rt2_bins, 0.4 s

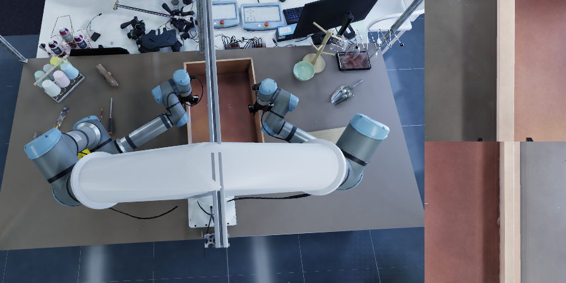R 465 -302 141, 0 -1 -100, 2 -100 1, 50. L 538 104 142, 0 0 -100, 2 -100 0, 49. Camera -170 -5 1633, 31 -1 -95, -6 -100 0

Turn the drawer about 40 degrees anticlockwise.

0 128 128 125 128 128 128 109 128 128 125 128 128 128 115
